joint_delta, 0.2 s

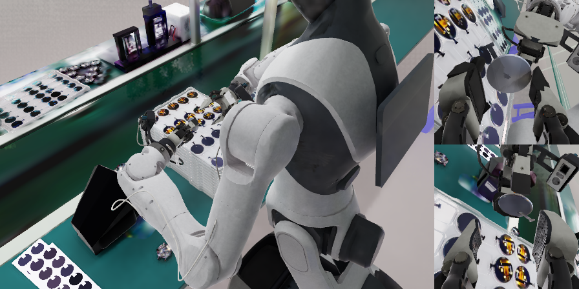R joints -13 -39 -9 -111 -76 -11 -22, 319 52 269, 1 99 -17, 72 11 69, 54. L joints 88 -58 -87 -104 -18 -26 -68, 336 113 258, 18 -98 -7, -49 -15 86, 41. Camera -237 624 937, 47 -52 -71, -74 -67 0

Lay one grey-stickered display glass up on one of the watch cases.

R544514503464526433575501 L457532499517527525482488
